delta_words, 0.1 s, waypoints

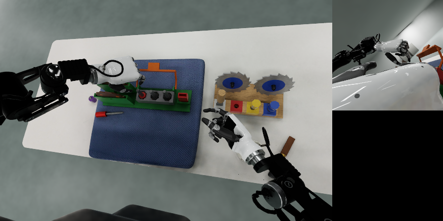R -3 545 126, -77 -38 52, 14 69 71, 40, tips -36 116 223, -29 171 204, -40 120 159, -60 125 150, -80 130 142. L -229 587 245, 14 97 -21, 85 0 53, 29, tips 36 123 223, 32 168 208, 41 123 159, 61 128 151, 82 135 145. Camera 745, -20 95 25, 98 20 0

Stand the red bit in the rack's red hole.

R left 1 tipaway 0 open 6t500501500i500499500 L right 2 down 10 near 2 cw 1 open 5t500501500i500499500
